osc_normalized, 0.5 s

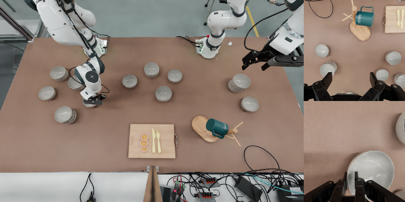R 483 -431 43, 2 -28 -96, 1 -96 28, 19. L 508 473 500, 4 -3 -100, -3 -100 3, 90. Camera 875 6 1047, -35 0 -94, 0 100 0

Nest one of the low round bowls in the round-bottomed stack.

[0.143, -0.159, 0.378, 0.002, 0.004, 0.000, 0.99, 0.000, 0.000, 0.000, 0.000, 0.000, 0.000, -1.00]
